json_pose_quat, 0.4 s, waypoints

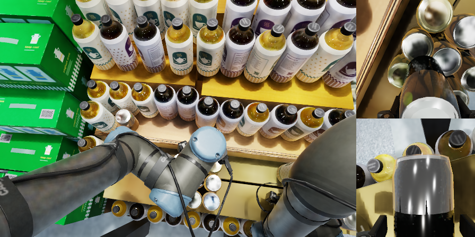R 270 -384 25, -24 -11 -96, 25 95 -17, 88. L 356 6 221, -9 16 -98, -87 -50 0, 64. Camera 288 -30 950, 31 12 -94, 14 -99 -8
{"right": {"position": [0.270, -0.384, 0.025], "rotation": [0.114, -0.134, -0.982, 0.070], "gripper": 0.088}, "left": {"position": [0.356, 0.006, 0.221], "rotation": [0.045, -0.863, 0.497, 0.079], "gripper": 0.064}}

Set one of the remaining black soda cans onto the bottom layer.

{"right": {"position": [0.270, -0.383, 0.031], "rotation": [0.115, -0.134, -0.982, 0.070], "gripper": 0.028}, "left": {"position": [0.357, 0.006, 0.221], "rotation": [0.045, -0.863, 0.497, 0.077], "gripper": 0.077}}
